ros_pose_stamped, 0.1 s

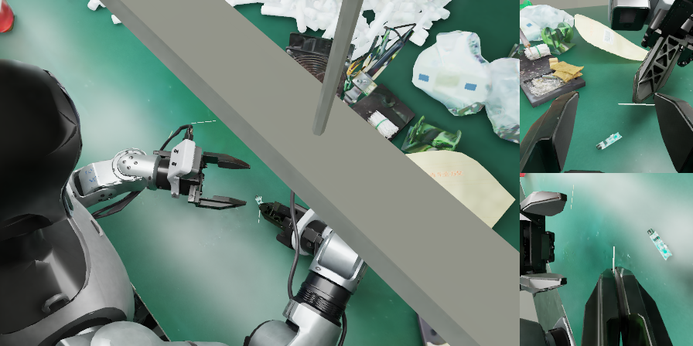R 259 -42 73, -16 82 -54, 45 -43 -78, 0. L 248 7 97, 72 -68 -10, -69 -73 1, 57. Camera 126 -201 722, 23 31 -92, 80 -61 0
right_pose: {position: {x: 0.2588, y: -0.0419, z: 0.0726}, orientation: {x: -0.843, y: -0.245, z: -0.041, w: 0.477}}
right_gripper: {position: 0.0000}
left_pose: {position: {x: 0.2482, y: 0.0074, z: 0.0968}, orientation: {x: 0.691, y: -0.271, z: 0.621, w: 0.251}}
left_gripper: {position: 0.0567}

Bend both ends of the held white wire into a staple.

right_pose: {position: {x: 0.2629, y: -0.0363, z: 0.0790}, orientation: {x: -0.838, y: -0.226, z: -0.038, w: 0.495}}
left_pose: {position: {x: 0.2457, y: -0.0050, z: 0.0963}, orientation: {x: 0.676, y: -0.274, z: 0.630, w: 0.265}}
left_gripper: {position: 0.0562}
